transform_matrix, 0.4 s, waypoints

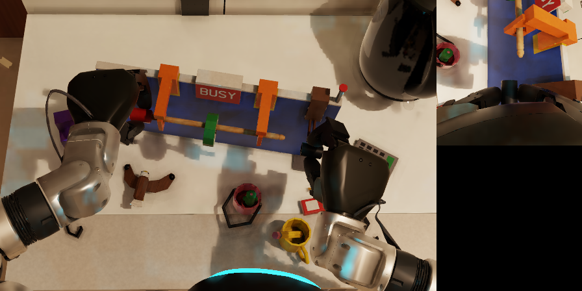R 331 -90 162, 58 46 -67, 78 -8 63, 16, tips -29 73 125, -26 97 121, -56 44 54. L 355 156 176, 22 -25 -94, 97 -6 24, 17, tips 6 74 129, 2 96 132, 43 41 59. Camera 16 30 871, 40 2 -92, 10 -100 2
right matrix: -0.238 0.775 0.585 0.331 0.883 -0.078 0.463 -0.090 0.405 0.627 -0.666 0.162; gripper: 0.016; thumb: -0.029 0.073 0.125; index: -0.026 0.097 0.121; middle: -0.056 0.044 0.054
left matrix: 0.121 0.969 0.217 0.355 0.966 -0.064 -0.251 0.156 -0.229 0.240 -0.943 0.176; gripper: 0.017; thumb: 0.006 0.074 0.129; index: 0.002 0.096 0.132; middle: 0.043 0.041 0.059

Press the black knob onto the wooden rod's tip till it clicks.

right matrix: -0.292 0.714 0.636 0.341 0.883 -0.056 0.467 -0.080 0.369 0.698 -0.614 0.172; gripper: 0.000
left matrix: 0.120 0.969 0.218 0.355 0.966 -0.063 -0.251 0.157 -0.230 0.241 -0.943 0.176; gripper: 0.000; index: 0.002 0.097 0.132
